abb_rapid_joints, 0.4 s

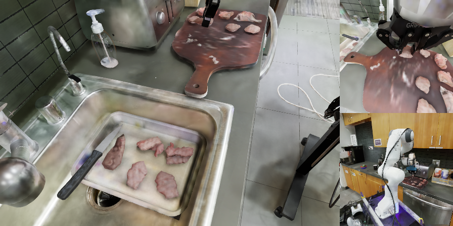R joints 11 13 11 -134 -12 161 5, 532 218 85, 22 7 -97, 44 -90 3, 34. Camera 252 797 422, 39 -49 -78, -83 -56 -7
MoveAbsJ [10.7,13.4,10.6,-134.1,-12.1,160.7,4.9], vmax, fine, tool0;
g_MoveTo 33.7;

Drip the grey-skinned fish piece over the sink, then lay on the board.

MoveAbsJ [7.3,9.7,7.6,-138.9,-11.1,162.0,5.5], vmax, fine, tool0;
g_MoveTo 0.9;
